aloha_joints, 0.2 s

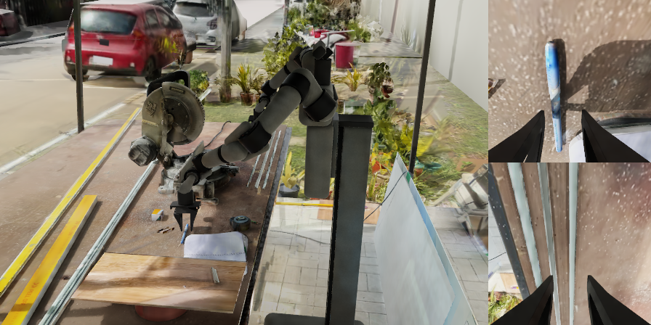R joints -70 78 -98 -64 -4 -19 -42, 271 -585 129, 0 -14 -99, 100 -1 1, 29. L joints -48 42 -71 -89 -16 48 -61, 437 238 23, -4 17 -98, -99 -11 2, 32. Camera 12 1789 853, 13 -93 -34, -99 -14 0
[-0.830, 0.725, -1.231, -1.558, -0.286, 0.836, -1.073, 0.35, -1.221, 1.368, -1.710, -1.121, -0.065, -0.338, -0.734, 0.33]

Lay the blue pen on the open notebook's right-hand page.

[-0.815, 0.718, -1.226, -1.548, -0.299, 0.825, -1.046, 0.36, -1.221, 1.368, -1.710, -1.121, -0.065, -0.338, -0.734, 0.33]
